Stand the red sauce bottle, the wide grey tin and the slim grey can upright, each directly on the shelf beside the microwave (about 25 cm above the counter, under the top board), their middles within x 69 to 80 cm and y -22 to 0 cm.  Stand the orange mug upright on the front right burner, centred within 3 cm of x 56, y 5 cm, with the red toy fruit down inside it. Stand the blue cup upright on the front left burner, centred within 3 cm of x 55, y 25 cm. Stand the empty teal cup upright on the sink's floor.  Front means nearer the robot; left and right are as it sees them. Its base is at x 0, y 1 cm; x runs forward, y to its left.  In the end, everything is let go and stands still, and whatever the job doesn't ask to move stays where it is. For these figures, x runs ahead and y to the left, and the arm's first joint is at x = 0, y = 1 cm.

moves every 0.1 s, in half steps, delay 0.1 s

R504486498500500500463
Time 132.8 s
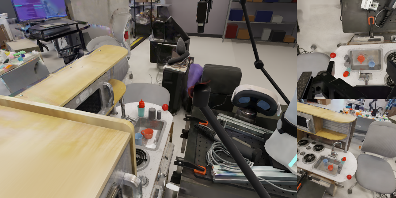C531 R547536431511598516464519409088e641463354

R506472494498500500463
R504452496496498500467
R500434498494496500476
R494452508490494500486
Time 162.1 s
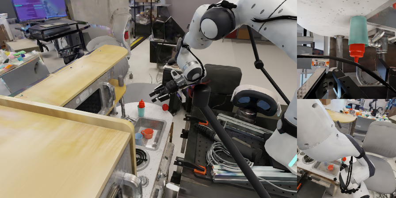C531 R500644489413546482520500402061e566522425

R504498496
R504500496
R504500496
hold
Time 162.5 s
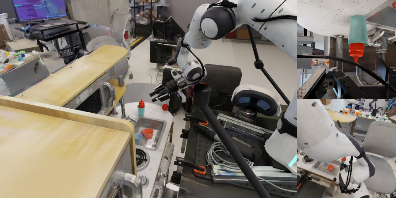C531 R500644489413546482520500402061e566521425

hold
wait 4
R492504500
R484508500
R464518498
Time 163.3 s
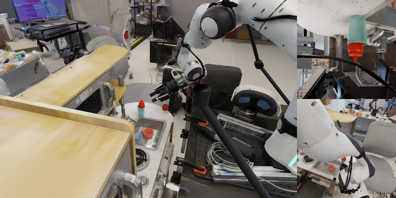C531 R500644488413546482520499402061e566521425

R446528496
R434536496
R430542498
R438544504
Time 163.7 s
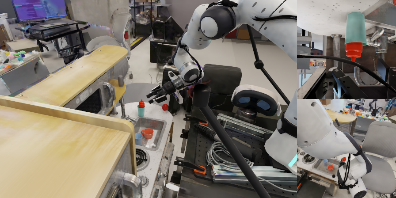C531 R494645486413546481521500402061e565522425

R448544508
R460538512
R468534514
R474528516
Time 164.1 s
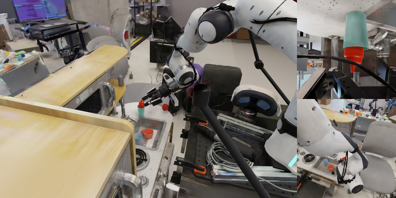C531 R488648484413546481522500402061e563525424

R476526514
R480522514
R482522514
R484520514
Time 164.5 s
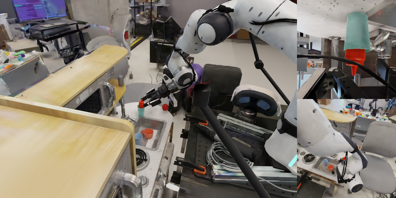C531 R487649484413546481522501402061e563526424

R484520514
R484520514498504502460e484534492
R484520514498504502460e482534490
R488520510498502500460
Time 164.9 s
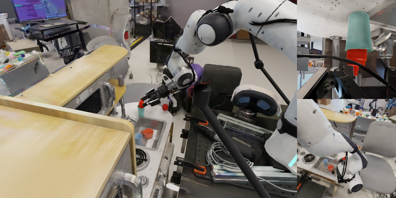C531 R487649485413546482521500402057e563527424

R492514504498498500460
R496504502500498502462
R502500500500498500467
R510488496500498500467
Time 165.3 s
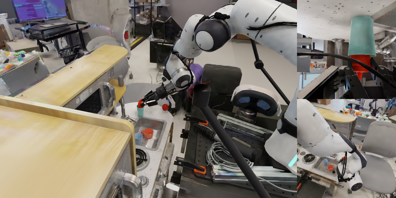C531 R484652486413546483519500402032e561530423

R514474492500498500467
R512446490
R510416488
R510390486
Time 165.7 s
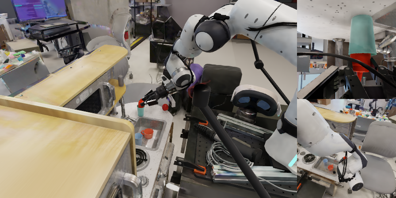C531 R485650487413546482520501402032e560529422

R510372484
R516352478496500500490
R520338474496502500490
R526322470496504500490
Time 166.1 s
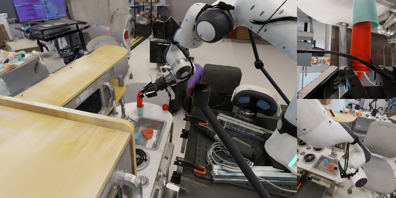C531 R483636489413546484519502402032e561520419

R532312466496506500490
R530322448496506498490
R526336430496508498490
R515360392498508496490
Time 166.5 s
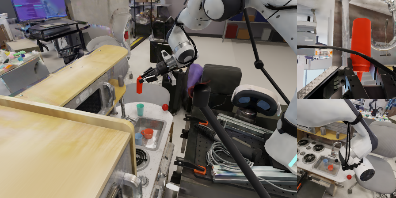C531 R483612490411544486516501401032e564503413

R505378360498510496490
R495398326498510494490
R491410310498510496490
R487424316498510498490
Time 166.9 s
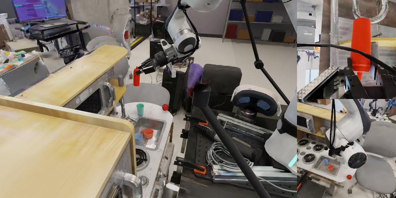C531 R481597479411545489513501401032e568488402

R487436328498508500490
R489456368
R489472402
R474488438
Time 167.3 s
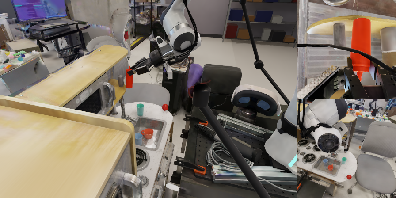C531 R472588455411545492508498400032e573476389

R456498460506502498490
R450502472508500498490
R446506482508500498490
R456512488508500498490
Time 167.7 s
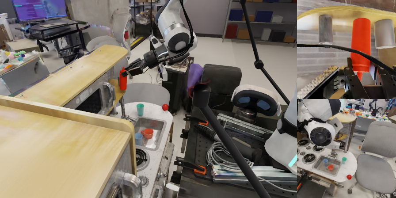C531 R467587450411544493507497400032e573475387

R466516494506500496490
R480518494506500496490
R488518496506500496490
R494514494
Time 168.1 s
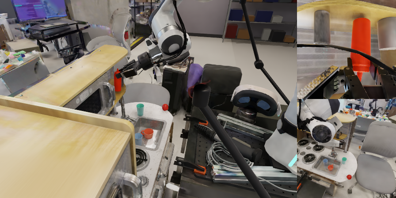C531 R460589449411544493507498400032e569478387

R498512494
R502506492e508496508
R502502492e512494508
R504498492
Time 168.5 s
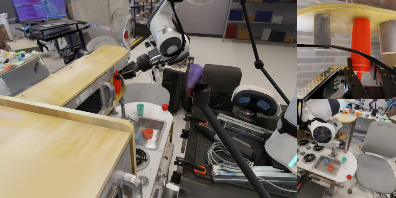C531 R459590449411545493507498400032e567480387

R506496494
R508496494
R508496494
R510496494504498500518
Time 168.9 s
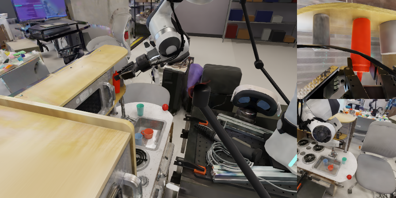C531 R458591449411545494507499400032e568480388

R510496494502498500518
R510496494500500500518
R508496494500500500512
R506494492
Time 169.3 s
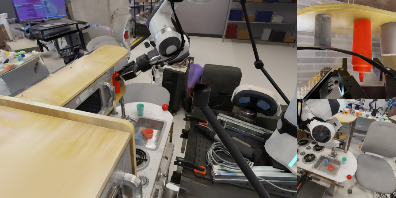C531 R459591449411546494507501400049e568479388

R504494494
R502496496
hold
hold
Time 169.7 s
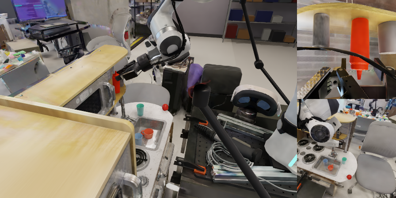C531 R460590448411546494507501400051e569479388

hold
hold
hold
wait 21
R510496502
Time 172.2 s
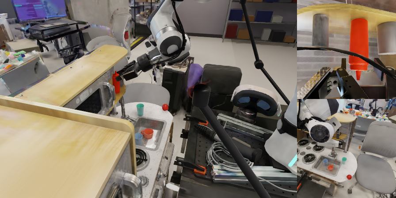C531 R460590448411546494507501400051e569478388

R522492502
R548482502
R574472500
R580472497498496498500
R578472491498494498500
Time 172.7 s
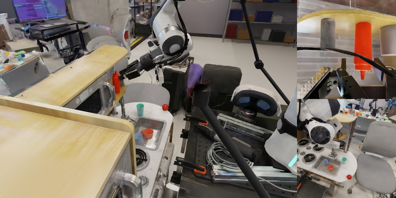C531 R464590451412547496505501400051e571478388

R572506488498494492529
R566540488498494484529
R568588490498492470526
R568624496500490456517
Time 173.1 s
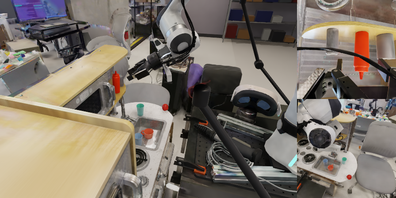C531 R473593452414551495507501400068e573476388

R566652504502492446508
R558666510504492440500
R548670514506494438500
R540674516506494438500
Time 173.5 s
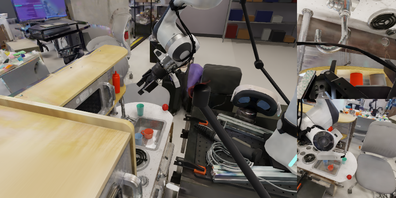C531 R484613451430571491513500401081e567481390

R536674520508494438500
R536674524510494438500
R536672526512494440500
R536670528512496442500
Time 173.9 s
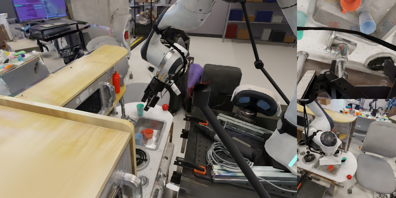C531 R490635451452587491517499401081e556492390

R532658528512498452500
R528646528512498460500e444626504
R518622526510500474500e464606514
R510600524506502484500
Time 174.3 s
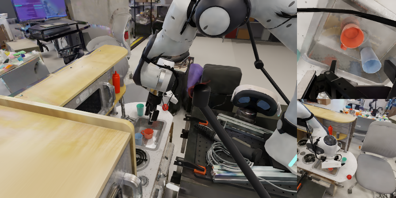C531 R496658453476597493521499402081e545510387

R502572516504504492500
R498552508
R494530506
R494516504
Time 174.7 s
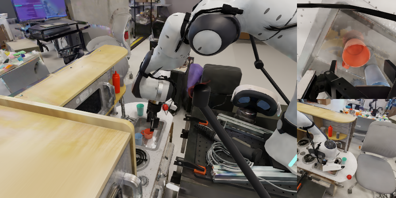C531 R499671454484599496522500403081e542521388

R492506506498506502500
R494502506498506502500
R496502506498506502500
R496504504
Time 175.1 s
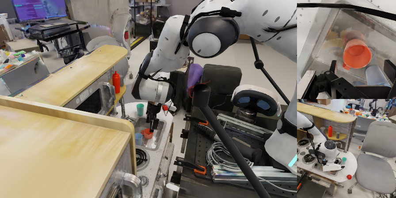C531 R498672454484599497522500402081e541523388

R498504502
hold
hold
hold
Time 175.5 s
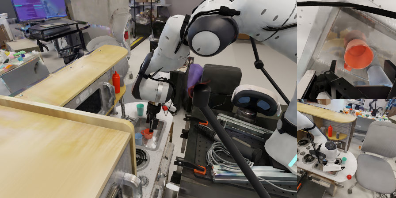C531 R498673455483599496520499402081e542523390

R500496498
R500496498
R502496498
R502496498
R502496498
R502496498
R502496498
R502496498
R502498498
hold
R502498498
R504498498
R504498498
R504498498
R504500498
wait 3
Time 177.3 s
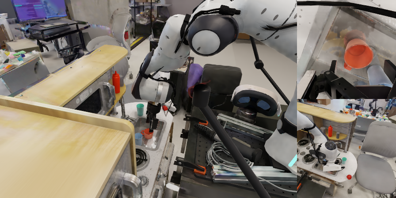C531 R498673455483599496520499402081e542523390

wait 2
R494506504
R490514508
R488530506
R486546506
R484556504
R484562504
R484558504
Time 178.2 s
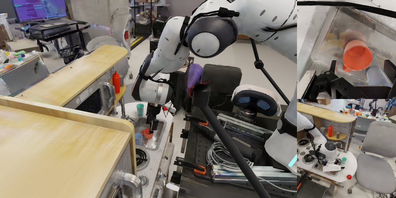C531 R498675454484599496521499402081e542524390

R484552508
R486542508
R488536508
R486530508502504504500
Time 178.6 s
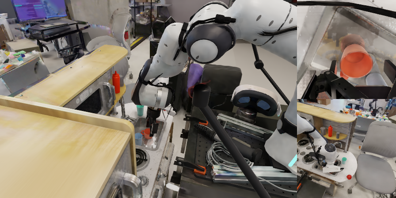C531 R499679453485599495522499402081e541528390

R486526510502504506500
R484524510500504506500
R484522510500504506500
R484522510500504506500
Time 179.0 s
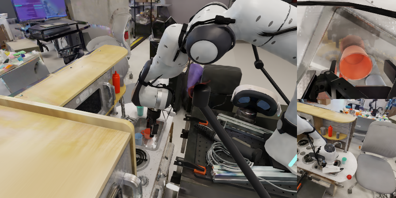C531 R499680453486599496522499402081e541529390

R484522510500504506500
R486520510500502504460
R492516508500500504460
R494510506502500502460
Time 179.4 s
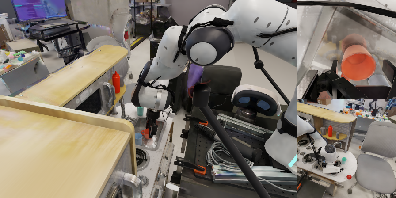C531 R497682454484599496520499402072e541530391

R496504502502498502460
R498498500500498500460
R500498498500498500460
R506484494500498500460
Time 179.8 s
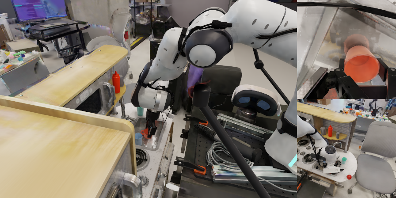C531 R497683455483598497519500402057e541532392

R512468490
R512430490
R512392490
R508368480498502498490
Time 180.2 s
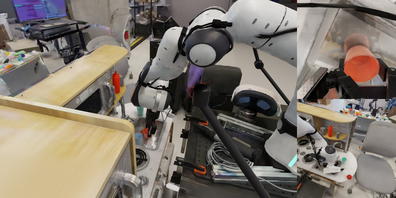C531 R496681455482598497520501402057e541530392

R506360468498504496490
R501370418494512494490e520368438
R497386374492520494490e521374420
R493406334492528492490
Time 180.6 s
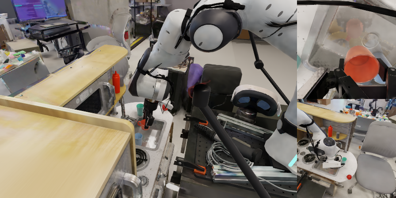C531 R493667455480598499519503402057e542519389

R489422310496534492490
R489438300496538492490
R491448302498538494490
R495458320498536494490
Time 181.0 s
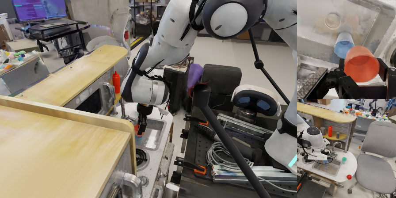C531 R486657432480598500505501400057e543508374

R497464340498534496490e527450410
R503474374498526496490e522462436
R505482402496520496490
R512498446496512496490
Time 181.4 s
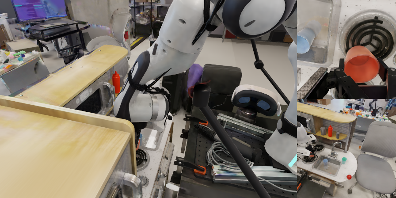C531 R480655406481598503491501400057e544505358

R514512476498508496490
R518520494498506496490
R520528500500506496490
R516526502500506498490
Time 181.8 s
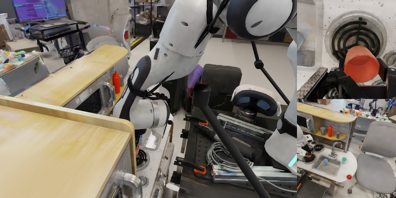C531 R480657399482598502488500401057e544505356

R510524500
R506516500
R504510500
R504504500
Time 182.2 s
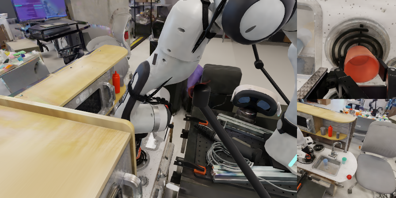C531 R482661399483598503486500401057e543508357

hold
R504498500
R502496500
R504496500
